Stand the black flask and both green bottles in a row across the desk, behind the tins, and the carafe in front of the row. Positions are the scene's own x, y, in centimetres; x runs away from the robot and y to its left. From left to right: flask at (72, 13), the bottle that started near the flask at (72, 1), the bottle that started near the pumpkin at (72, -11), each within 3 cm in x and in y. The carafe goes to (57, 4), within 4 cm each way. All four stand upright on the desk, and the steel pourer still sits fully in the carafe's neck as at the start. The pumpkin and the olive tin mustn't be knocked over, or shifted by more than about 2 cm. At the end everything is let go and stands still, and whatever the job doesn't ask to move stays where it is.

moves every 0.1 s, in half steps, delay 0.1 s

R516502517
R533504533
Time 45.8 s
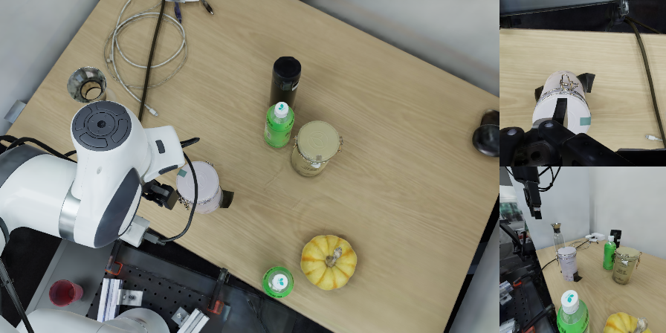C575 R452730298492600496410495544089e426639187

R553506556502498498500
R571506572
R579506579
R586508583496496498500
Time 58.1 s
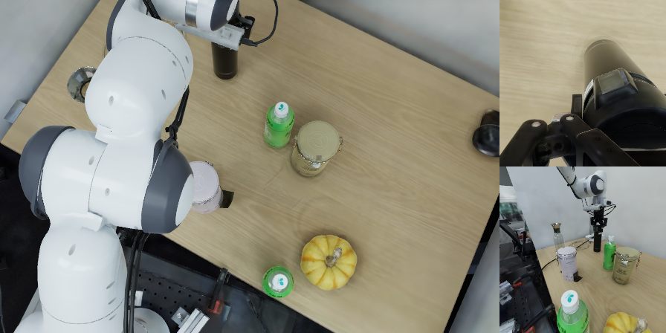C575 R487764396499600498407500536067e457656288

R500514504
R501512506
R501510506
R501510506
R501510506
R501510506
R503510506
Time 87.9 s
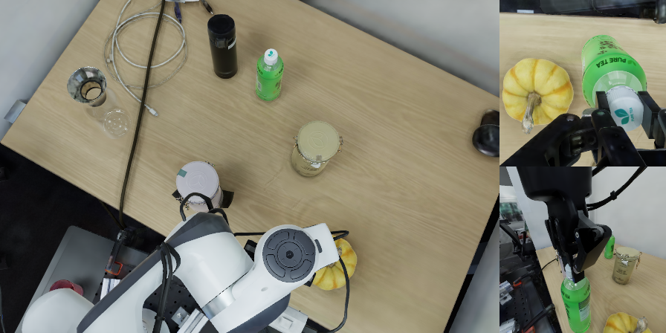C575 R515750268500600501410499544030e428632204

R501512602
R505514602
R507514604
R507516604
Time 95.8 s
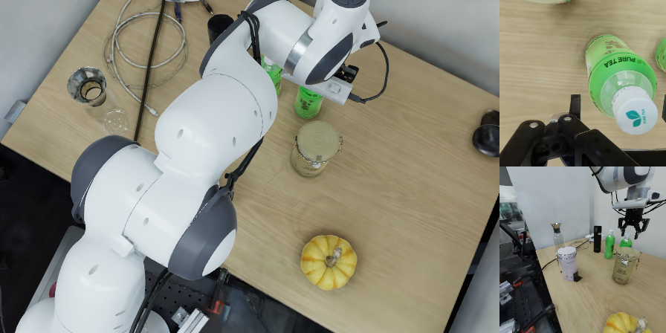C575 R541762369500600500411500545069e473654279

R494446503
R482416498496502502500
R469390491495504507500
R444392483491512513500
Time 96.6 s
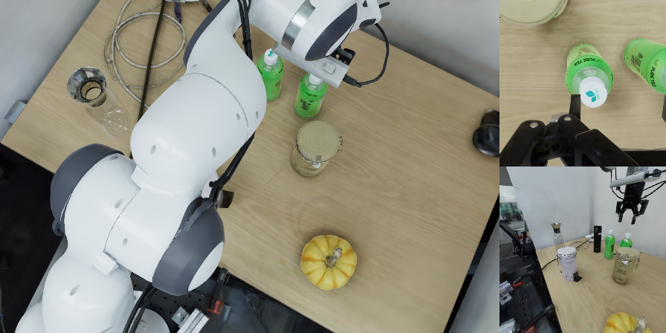C575 R532742368492600498415494552069e469648275

R392498479485538531500
R392502477483538532506
R389502474483538532506
R387502472483538532505
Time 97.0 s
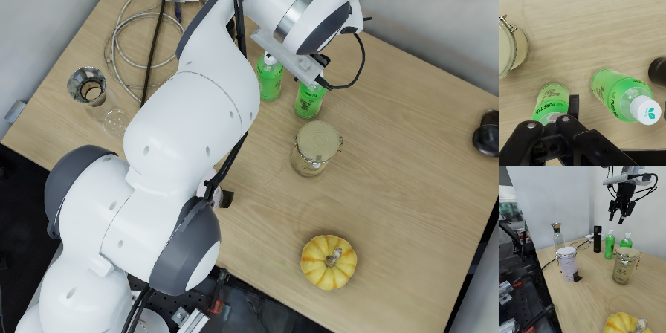C575 R518742367476597494426486566073e468647274

R387500468483538532500
R385498466481538534500
R384496464481538534500
R385496466481538532500
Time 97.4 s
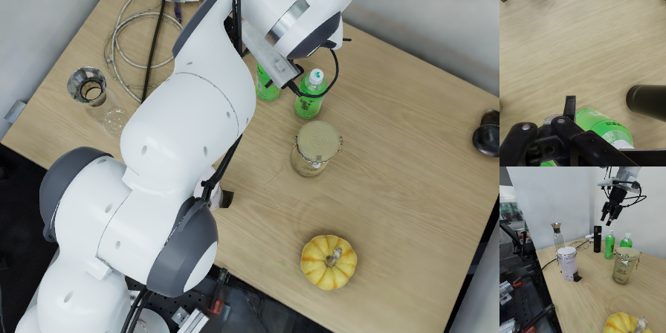C575 R503743365460591493441480578076e467646274

R385496466481538532500
R382496464481538532500
R382496462481538532500
R382494462481538532505
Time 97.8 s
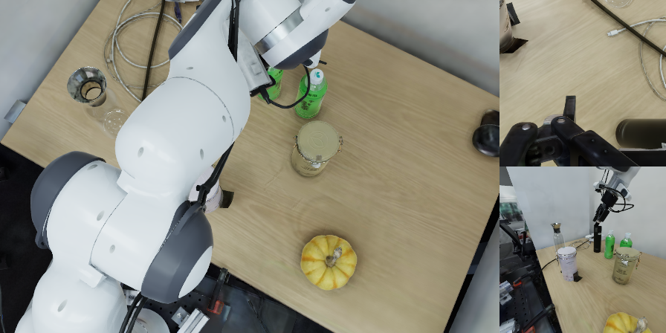C575 R488744363445583496459477588076e466644272

R384494460481538532505
R384494462481538532505
R386496462481538532500
R386498464481538532500
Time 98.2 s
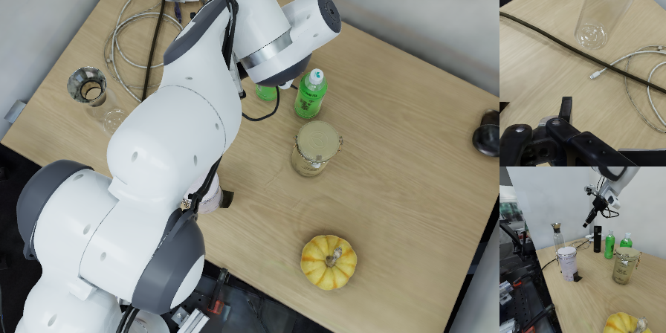C575 R473744361431572501478478595082e463642269

R389500466481538530500
R391502467480538528500
R391502467480540528500
R395502469480538526500
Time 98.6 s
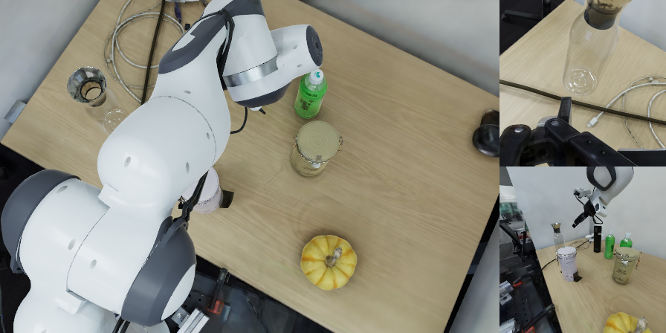C575 R458744358420560508497483599083e461639265

R403502468480536524500
R421502471483530518500
R433502474485526515505
R446500477485522511505
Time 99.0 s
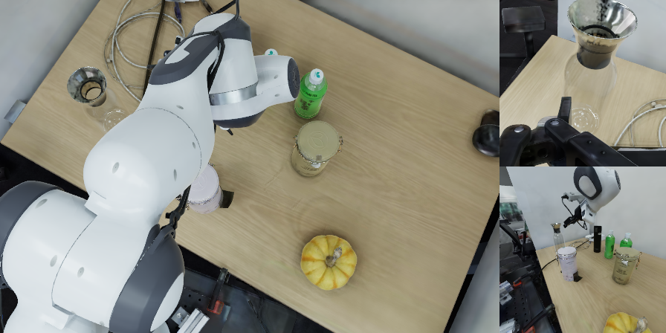C575 R445744356415549517513489599084e458637262

R452500478487520509500
R458502482487518507500
R464502483489516507500
R466502483488514505500
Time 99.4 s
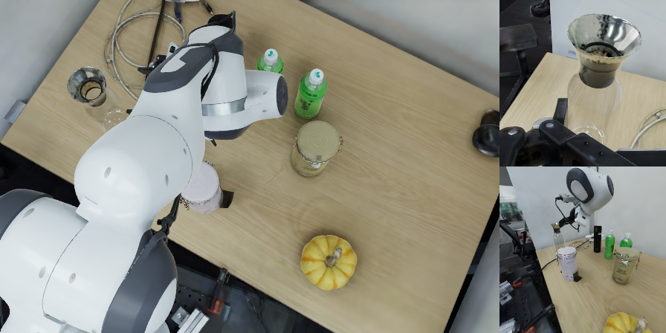C575 R439744355413544522521493598088e456635260

R475502484488510503500
R475502486488510503500
R475502488490510503500
R473502488490512505500
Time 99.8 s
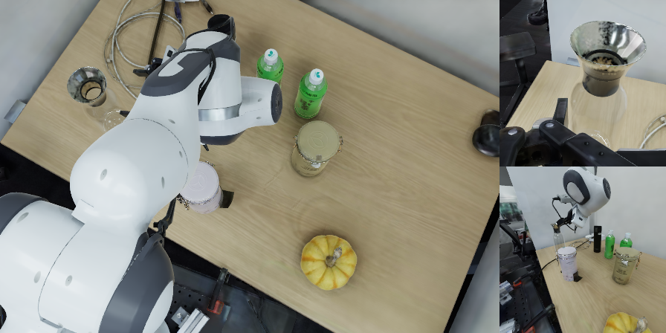C575 R437744354413542524524496597088e456635259

R477502488490510503500
R483502487490508501500
R487502487492506499500
R489502489492506499500
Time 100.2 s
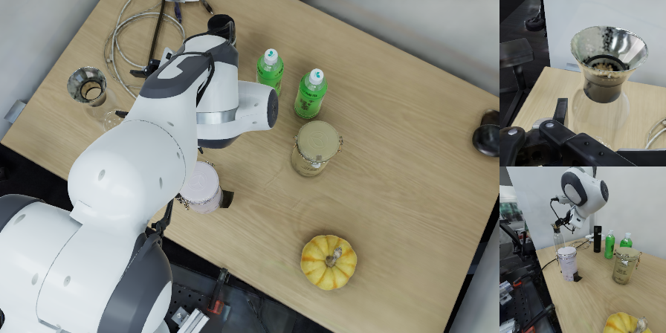C575 R435744354412541525526497596088e455635259

R489502489492506499500
R489502489492506499500
R489502489492504499500
R489502491492504499500
R489502491492504499500
R489502491492504499500
R489502491492504499500
R489502491492504499500
R491502491494504499500
R493500493496504498500
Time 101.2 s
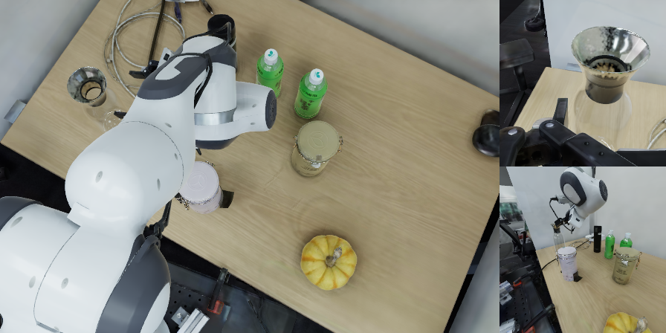C575 R434744354413541526527499596088e455634258

R497500494
hold
hold
hold
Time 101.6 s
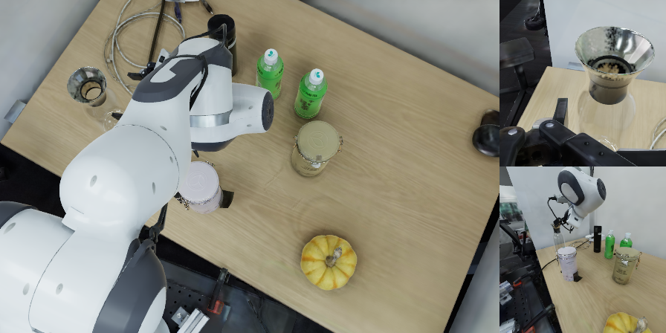C575 R434744353413542526528500596088e454634257

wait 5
R484514505
R469530509
R445548515
R429562518
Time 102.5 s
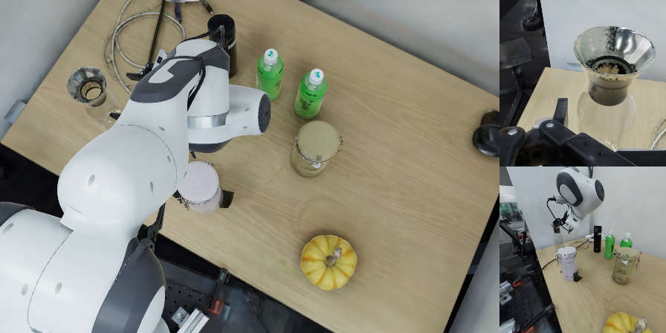C575 R431746353414542527530500595088e453634258

R428566522
R430564524
R434558526
R448546523
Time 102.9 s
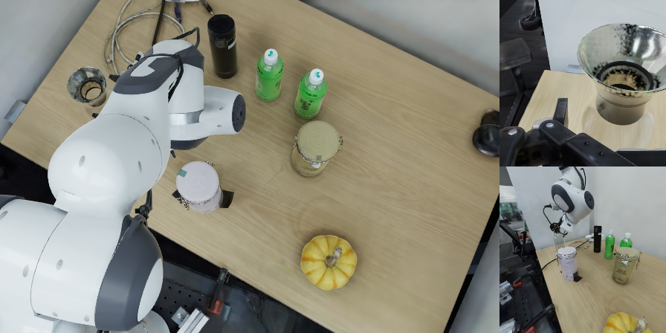C575 R420753355414543527530501595088e452635262

R462536521
R474528520
R480524522
R488518521504496502460
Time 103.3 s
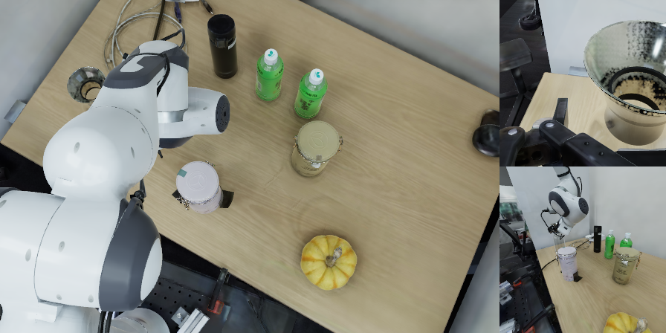C575 R414757356414543527530502595088e451637265

R494516519504496500460
R498514518504496500460
R499514516504496500460
R497516512504496502460
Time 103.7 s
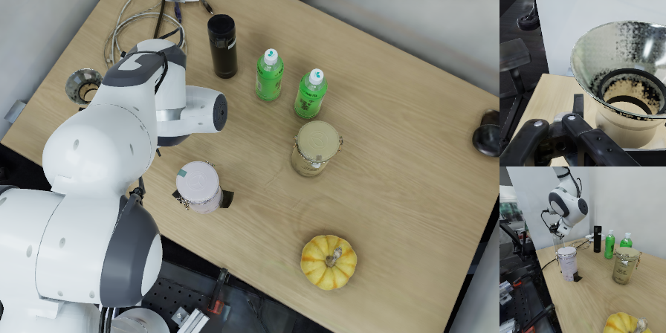C575 R413757357414543527530501595061e451637266

R497516510504496502460
R497516510504496502460
R497516510504496502460
R497516510
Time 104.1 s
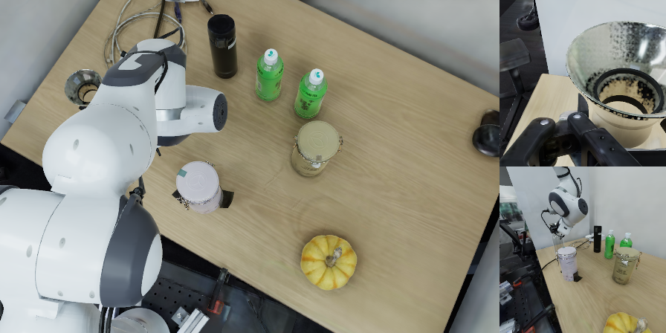C575 R413757358414543527530501595058e451637266

R497516510
R497516510
R499516508
R500496504
R502474500
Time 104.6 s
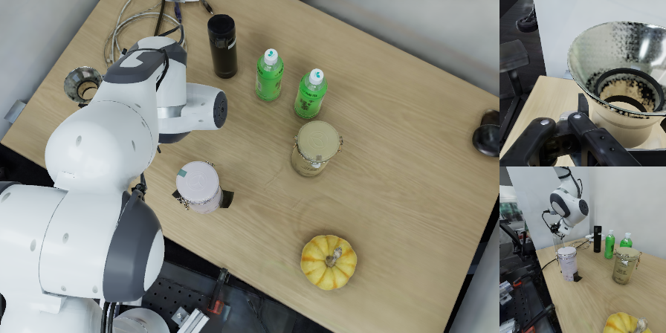C575 R412757359413541527529500596058e451638267

R502448496
R502422496
R502422496
R501428492
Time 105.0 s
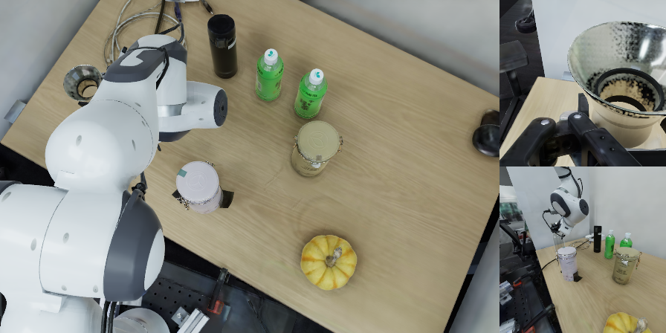C575 R412756360413541527529499596058e451638267

R499440488
R499450484
R496458482
R496458482494498501490
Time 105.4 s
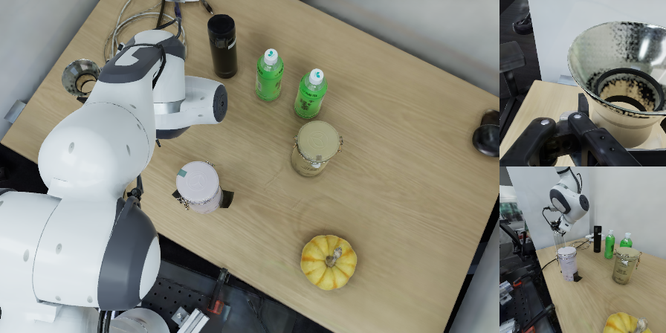C575 R413753361413542528529498596058e451636265

R496458482494498501490
R496458482
R499458484
R499458484
R499458486
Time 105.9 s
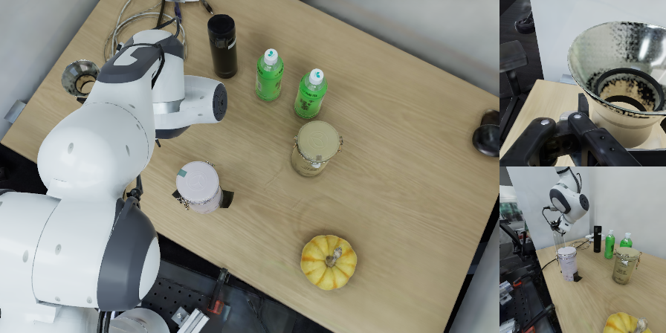C575 R413752361413542527529499596058e451636264

R497462486
R497464484
R497468486
R497474486
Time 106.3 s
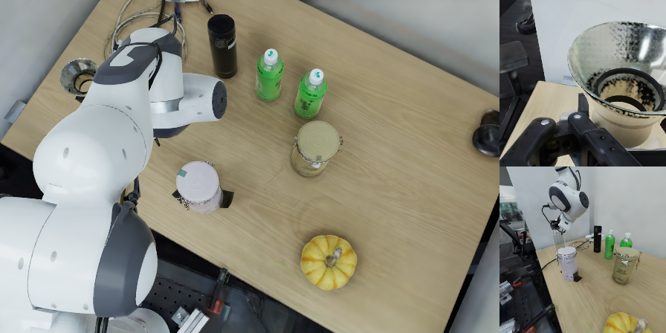C575 R413750360414543526529499596058e450636263

R497478488
R497480490
R499478490
R499478490
R499478490
R499478492
R499478492
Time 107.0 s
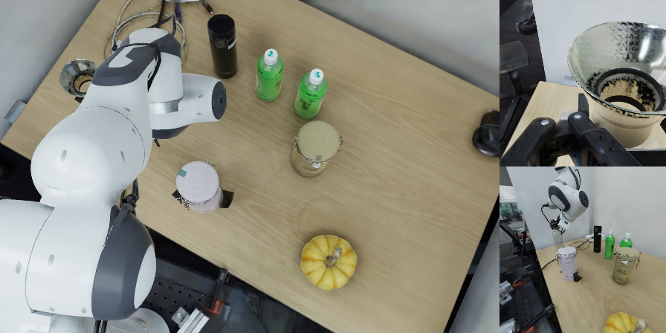C575 R413750360414543526529499596058e450635262

R499480492
R499484492
R499486492
R499486494
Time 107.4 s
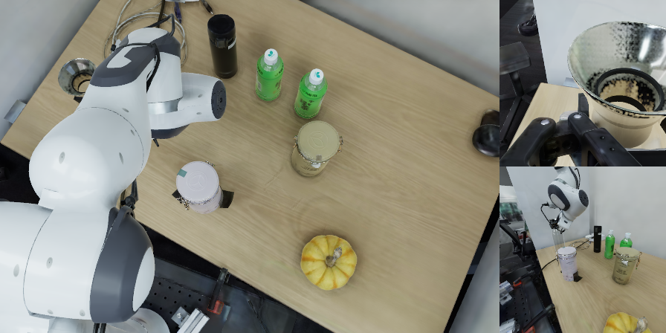C575 R412749360413543526529500596058e450635262

R501486494
R502486496
R502488496
R502490496
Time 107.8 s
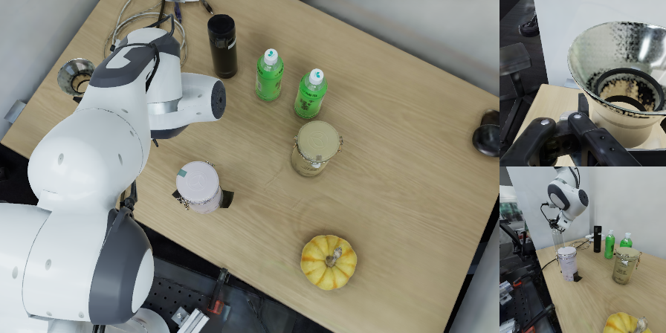C575 R412748359413543526528500596058e449635261

R502492496
R502492496
R502492498
R504494498
R504496500
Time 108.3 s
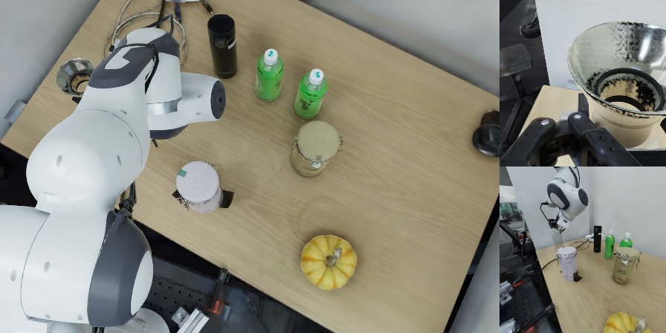C575 R412748359413542526528500596058e449634261

R504498500
R504498500
R504498500
R504498500
R504498500
R528498500500504502490
R552500499500506500490
R580500499500510500490
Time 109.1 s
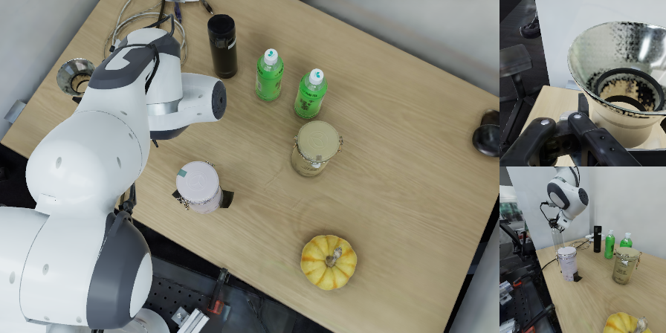C575 R413747359413542526529500596058e450634260

R594500500500512500490
R596498500500512502490
R596498500502512502490
R595498502502512502490
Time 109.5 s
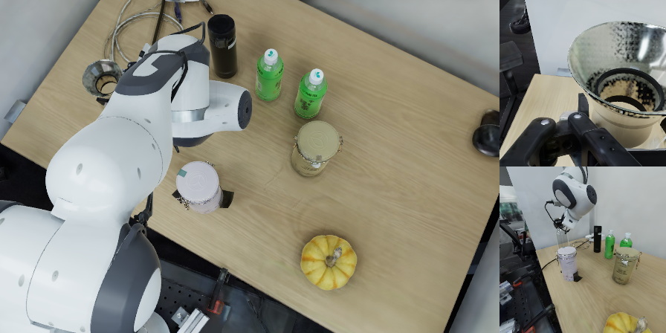C575 R427747358415543531535501594058e452634259

R593500504502510500490
R593500506504510500490
R595500510504510500490
R595502512504508500490
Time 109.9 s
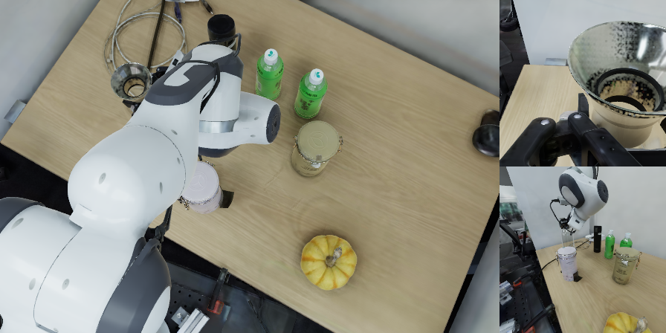C575 R441747357417542537541501591058e455634258

R597504512502508500490
R600508513502508500490
R600512515502508500490
R600514517502510502490
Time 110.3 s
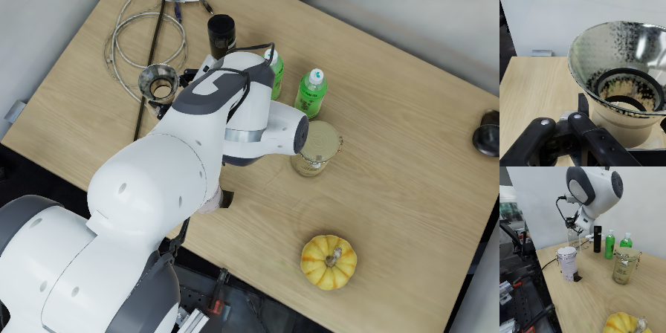C575 R456746356420543542547500588058e459634257

R602514517500510502490
R600514517500508502490
R602514517500508502490
R602514519500508502490
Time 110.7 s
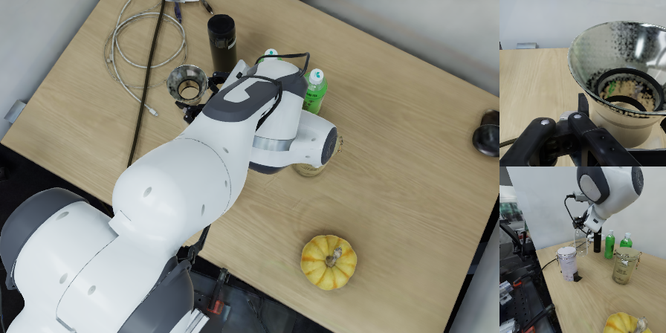C575 R470745355423543547552500585058e463636258

R596530520500508500490
R584540519500506500490
R562544519
R540550519
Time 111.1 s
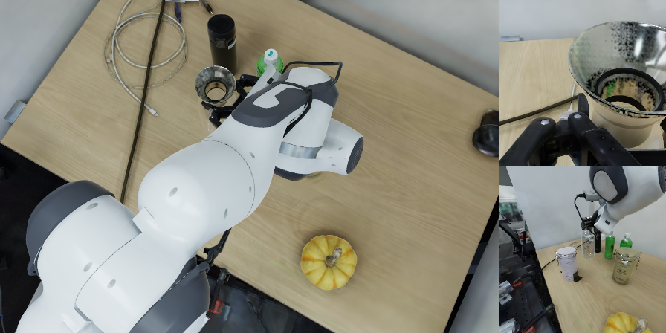C575 R483747355426543551557500582058e467638260

R524554518
R516552517504498500490
R512542517
R511536515
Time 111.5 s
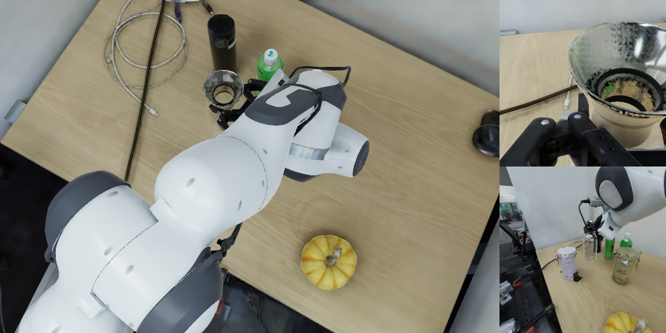C575 R486752355425543551557502582058e470641263

R511530515
R512524517
R509524515
R507526511
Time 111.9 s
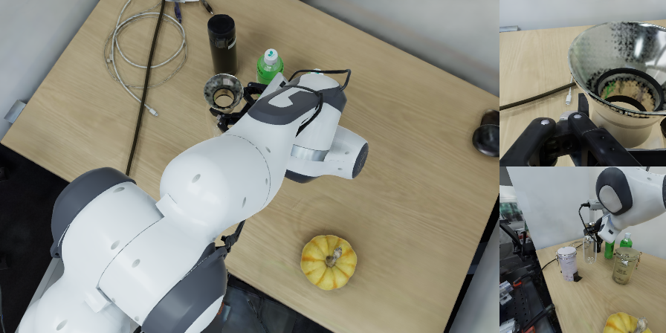C575 R485755355425543551557502582058e471642264

R507526511
R505526508
R505524506
R505522508
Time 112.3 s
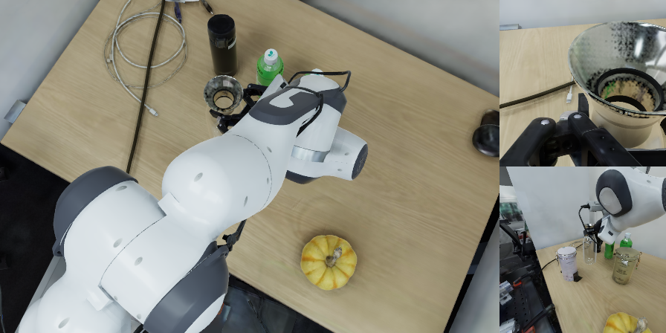C575 R485756354425543550556502582058e472643265

R505520508
R505518510
R505516512
R505516512
R505516512
R505516512
R505516512
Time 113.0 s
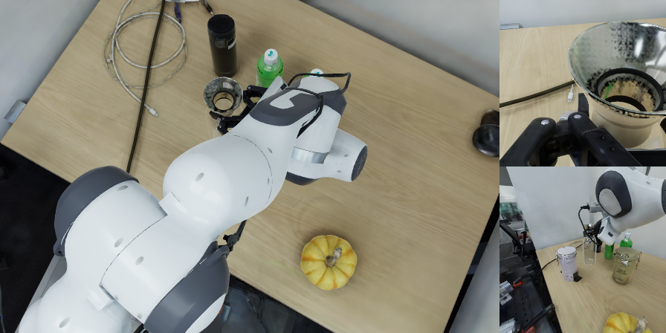C575 R485757354425543550556502583058e472643265

R505516512
R505514512
R505512508
R505512506
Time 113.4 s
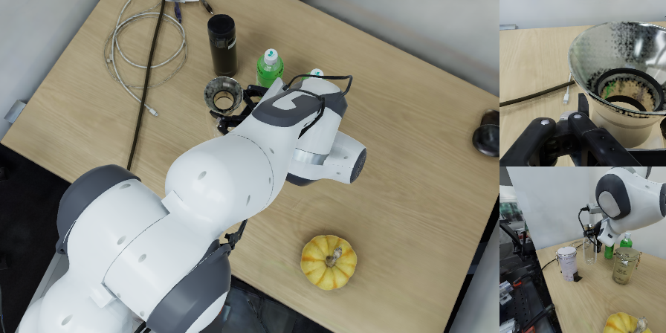C575 R485757355425541552557500582058e472643265

R504512504
R504512504
R504512504
R504512504
R504512504
R502512504
R502512502
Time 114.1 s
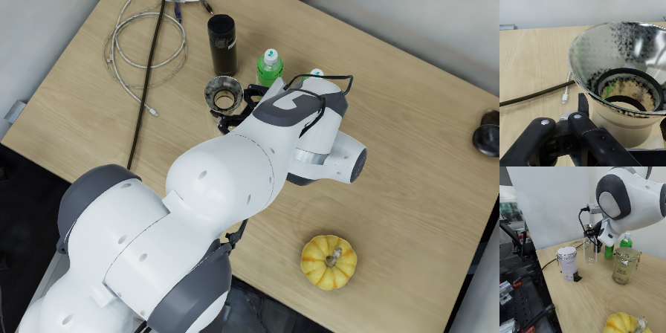C575 R486757355425541552557500582058e473643265

R502512502
R502512500
R500512498
R500512498
R500512498
R500512498498500498531
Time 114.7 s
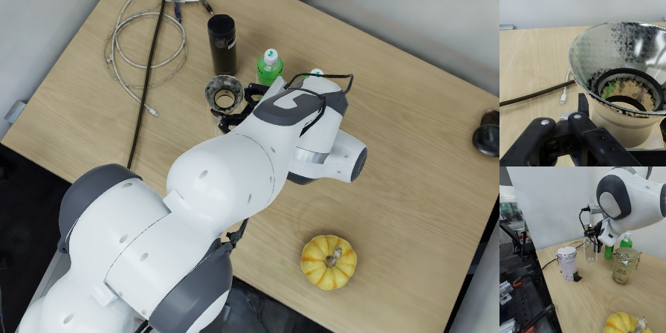C575 R486757356425541552557499582058e473644266

R500512498498500498531
R500512498498500498531
R498504498498498500522
R498494500500500500514
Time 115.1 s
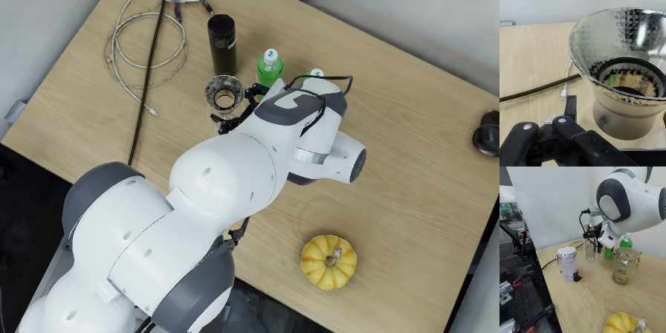C575 R486760355426542552557500582080e473644266

R498488500500500500505
R498486498
R498486498
R498486498
R498486498
R498486498
R498486498
R496486496
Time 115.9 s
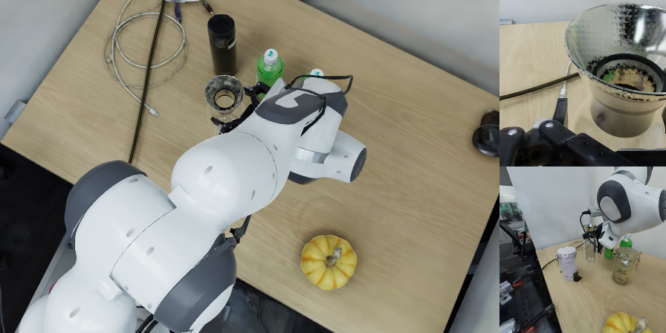C575 R486760356426542552557500582088e474645267

R513478485
R528472473
R545458460
R556448449
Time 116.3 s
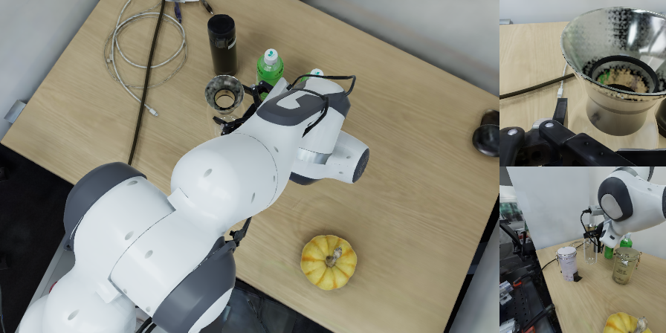C575 R489759355426542553558499582088e474644266

R557430445
R555416443496496504500
R549410445496496504500
R546406450496496504500
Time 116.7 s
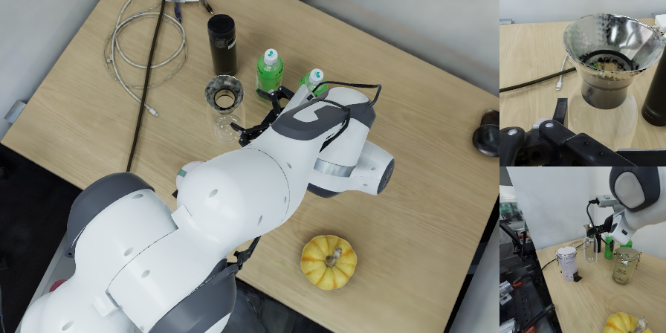C575 R499750349427542554558498581088e475642261

R532422457496496504500
R521440464496496504500
R506464473494496505500
R496480480494496505500
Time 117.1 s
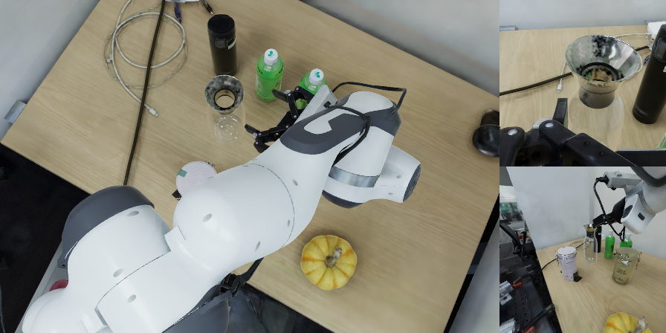C575 R505740345427542554559497581088e474640257

R491490485494496505500
R491492485494496505500
R491492487496494504500
R491492487496494504500
R491492487496496504500
R491492487496496504500
R491492487496496504500
R491492487496496504500
R491492487496496504500
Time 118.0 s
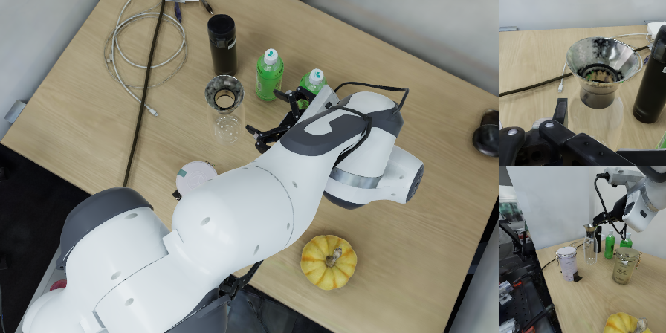C575 R506739344427543554558498581088e473639256

R493492489496496504500
R497492490
R500494496
R500496498
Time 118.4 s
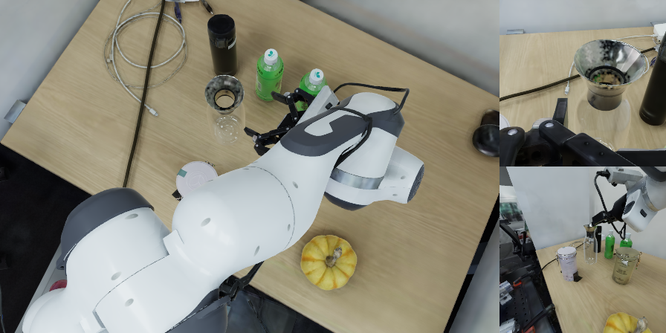C575 R505738343426542552557500582088e473639256

hold
hold
hold
hold
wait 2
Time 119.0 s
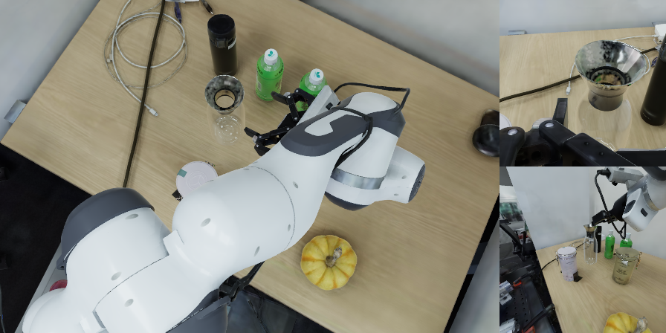C575 R505738342425542552557500582088e473639256

hold
hold
hold
hold
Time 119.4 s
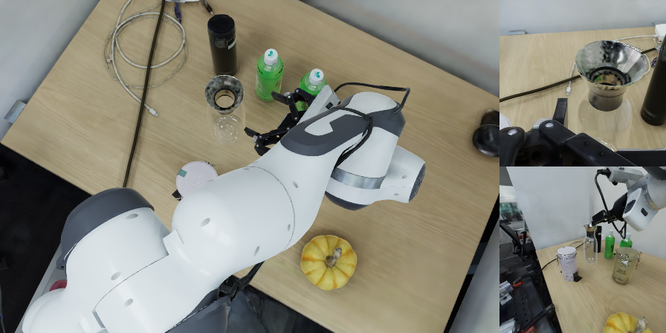C575 R505738342425542552557500582088e473639256

hold
hold
